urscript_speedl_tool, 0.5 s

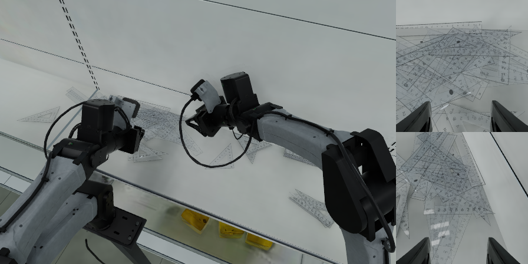R -8 615 486, -70 58 42, 56 7 83, 49. L -180 629 450, 24 66 72, 95 1 -32, 50. Camera 725, 0 82 58, 100 0 0

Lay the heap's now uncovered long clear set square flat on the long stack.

speedl(in_tool([0.058, -0.015, 0.091, 0.01, 0.01, 0.03]), a=5) # right
rq_move(128) # right
speedl(in_tool([-0.012, -0.052, -0.016, -0.07, -0.02, 0.06]), a=5) # left
rq_move(123) # left
